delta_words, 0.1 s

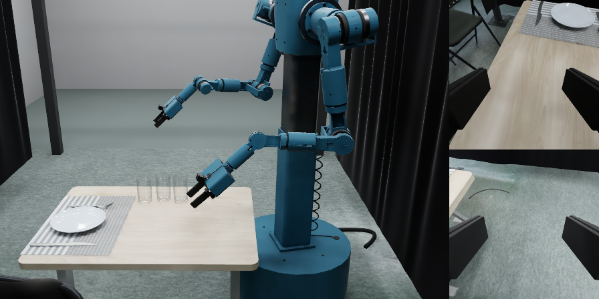R -340 676 2248, -72 68 -14, -18 1 98, 72. L -108 707 1445, -74 65 -17, -23 -1 97, 72. Base. Camera 875, 0 34 94, 100 0 0

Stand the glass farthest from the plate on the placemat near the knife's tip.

R right 0 L right 0 B510500489
